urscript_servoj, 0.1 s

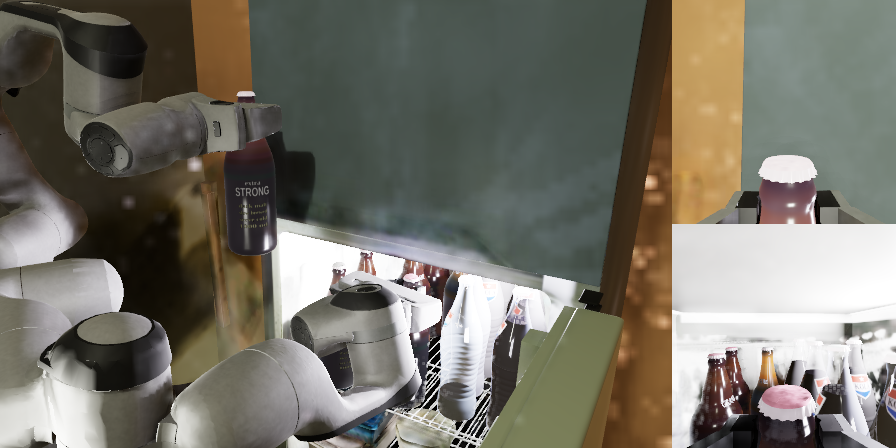R joints 92 -90 -96 -118 158 170 155, 630 -216 255, 94 34 -3, 34 -94 -1, 32. L joints -35 -20 -29 -128 83 85 -65, 353 -127 595, 82 57 9, 57 -82 0, 29. Camera 84 -994 684, 43 85 -31, 89 -45 0
servoj([1.5970, -1.5773, -1.6736, -2.0618, 2.7620, 2.9619, 2.7062]) # right
rq_move(149) # right
servoj([-0.6104, -0.3560, -0.5008, -2.2372, 1.4536, 1.4842, -1.1274]) # left
rq_move(160) # left

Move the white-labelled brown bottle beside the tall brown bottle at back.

servoj([1.5966, -1.5453, -1.6517, -2.0691, 2.7838, 2.9529, 2.7069]) # right
rq_move(255) # right
rq_move(255) # left
